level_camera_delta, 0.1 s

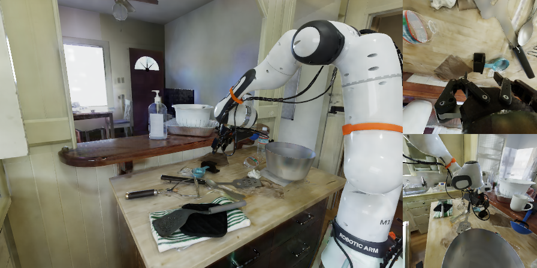R 101 368 1009, -27 93 26, -68 1 -73, 73. Camera 488, 1 26 97, 100 -3 0

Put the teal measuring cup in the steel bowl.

R494503499499500500501
